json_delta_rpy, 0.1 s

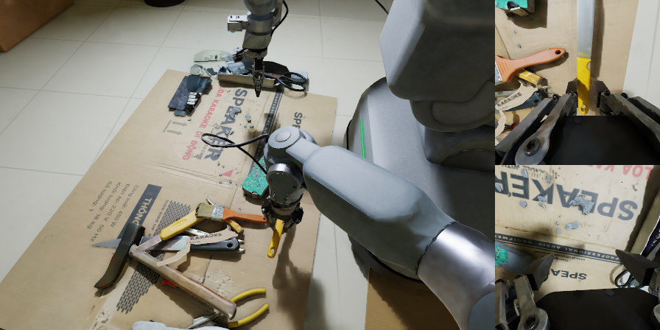R 347 -264 121, -1 0 -100, 17 -98 0, 101. L 216 219 61, 0 0 -100, -99 17 0, 20. Camera 238 538 729, 11 -60 -79, -98 -18 0

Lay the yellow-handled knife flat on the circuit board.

{"left": {"position": {"x": 5.4, "y": -17.3, "z": 0.2}, "rotation": {"roll": -0.2, "pitch": 0.0, "yaw": -0.7}, "grip": 0.00}}
